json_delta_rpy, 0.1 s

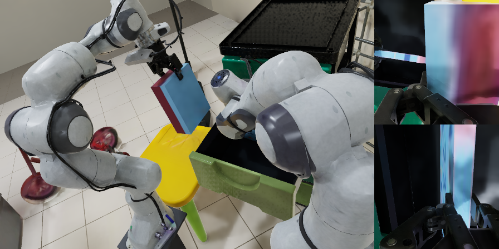R 433 14 706, 40 -13 -91, -90 14 -42, 25. L 380 305 933, 7 -25 -97, 8 97 -25, 80. Camera -303 -283 1457, 57 50 -65, 47 -85 -24

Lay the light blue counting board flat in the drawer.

{"right": {"position": {"x": 5.2, "y": -0.6, "z": -4.8}, "rotation": {"roll": -0.3, "pitch": -1.7, "yaw": 0.6}, "grip": 0.00}, "left": {"grip": 0.46}}
